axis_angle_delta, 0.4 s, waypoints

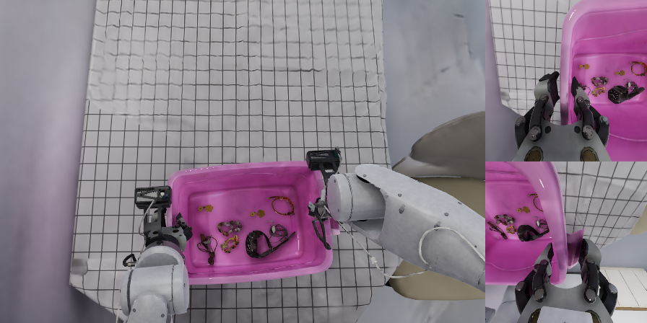R 417 -182 155, 1 -1 -100, 14 -99 1, 51. L 382 162 146, 54 7 -84, 14 -99 0, 21. Camera 317 36 996, 24 -3 -97, 5 -100 4

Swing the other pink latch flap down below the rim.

right position: -0.2 0.1 -0.5; rotation: 0.28 0.84 0.46 0.2; gripper: 2.1
left position: -0.1 0.1 -0.1; rotation: 0.57 0.63 0.53 0.4; gripper: 0.8
